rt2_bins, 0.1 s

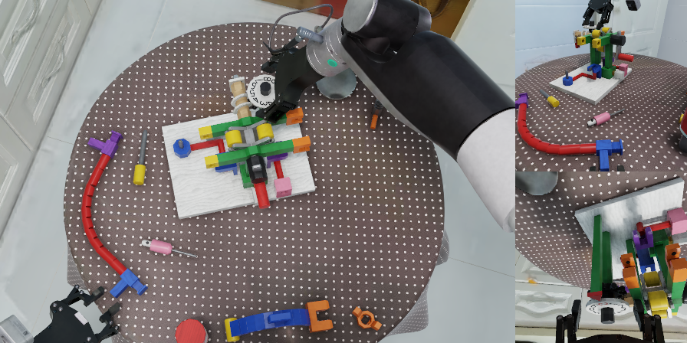R 559 5 149, 3 50 -86, -100 5 -1, 65. L 260 229 20, 71 -60 -37, -64 -76 2, 27. Camera 123 -6 1075, 32 2 -95, 6 -100 0

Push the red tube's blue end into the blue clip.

0 128 128 128 128 128 128 13 129 127 127 128 128 128 159
